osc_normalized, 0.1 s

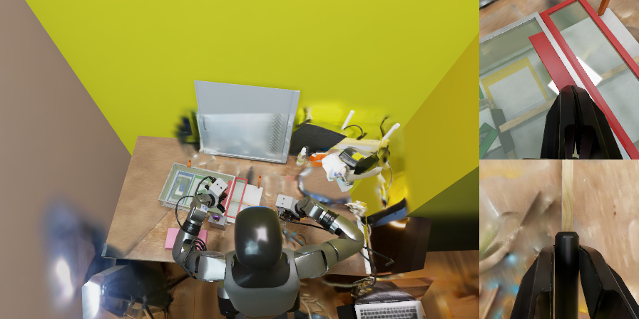R 237 -130 41, 11 40 -91, 94 -33 -3, 18. L 316 112 77, 48 -51 -71, -73 -69 1, 0. Camera -143 41 1156, 50 1 -87, -3 -100 -2

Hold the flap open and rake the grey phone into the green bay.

[0.006, 0.010, -0.001, 0.000, 0.000, 0.000, 1.00, 0.000, 0.000, 0.000, 0.000, 0.000, 0.000, 1.00]
